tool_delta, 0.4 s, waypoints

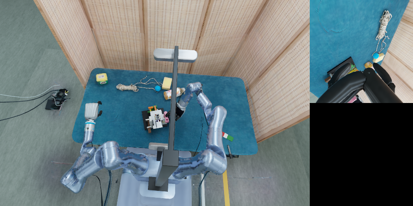R 97 1122 496, -98 18 -12, 15 97 21, 25, tips -30 99 109, -51 119 133, -53 87 95, -55 85 65, -70 83 53. L -346 1078 538, 51 70 50, -1 -57 82, 40, tips 23 97 120, 45 126 140, 38 76 82, 48 74 63, 62 70 51. Camera 1297, 2 88 47, 100 -2 0

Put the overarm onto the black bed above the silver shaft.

R498493456500500500506t500500500i500500500 L500500500500500500503t500500500i500499500l500500500
